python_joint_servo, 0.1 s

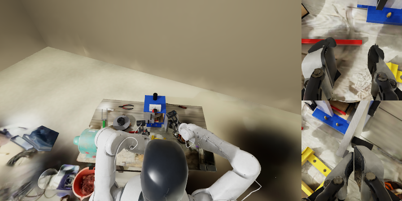R joints 59 -54 -52 -109 39 13 17, 525 -97 187, 64 43 -64, 56 -83 1, 0. L joints -59 -90 58 -119 -118 28 39, 479 118 104, 77 14 -63, 18 -98 0, 39. Camera -42 31 1106, 65 4 -76, 9 -100 2
right.servo_j([1.029, -0.949, -0.904, -1.907, 0.686, 0.226, 0.288])
right.gripper.move(0.000)
left.servo_j([-1.033, -1.570, 1.009, -2.080, -2.055, 0.495, 0.673])
left.gripper.move(0.039)

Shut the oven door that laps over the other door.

right.servo_j([1.017, -0.976, -0.872, -1.944, 0.736, 0.315, 0.247])
left.servo_j([-1.018, -1.543, 1.046, -2.132, -2.018, 0.458, 0.681])
left.gripper.move(0.040)
